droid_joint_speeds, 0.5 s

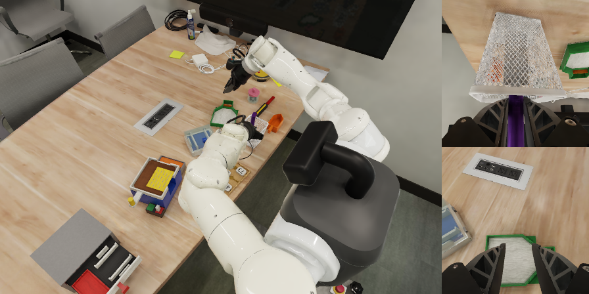R joints -52 -35 76 -59 5 43 62, 536 -494 170, 54 21 -82, 37 -93 0, 27. L joints 13 -114 33 -50 85 -4 7, 354 -405 122, 11 -84 -53, 99 14 -1, 16. Camera 31 322 956, 34 -52 -78, -83 -56 1

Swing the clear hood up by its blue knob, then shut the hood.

[0.00, 0.00, 0.00, 0.00, 0.00, 0.00, 0.00, 0.70, 0.00, 0.00, 0.00, -0.01, 0.01, 0.01, -0.03, 0.67]
